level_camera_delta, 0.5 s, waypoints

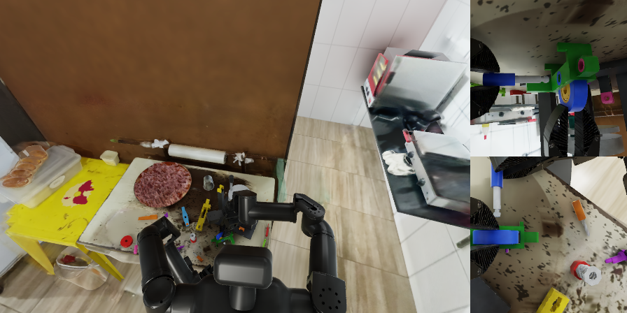R -43 1124 501, -27 96 -12, -39 1 92, 18. L -14 1170 393, 70 24 67, 24 -97 10, 16. Camera 1207, 1 73 68, 100 -2 0

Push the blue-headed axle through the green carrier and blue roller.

R500515500500500500482 L500500500499500501484
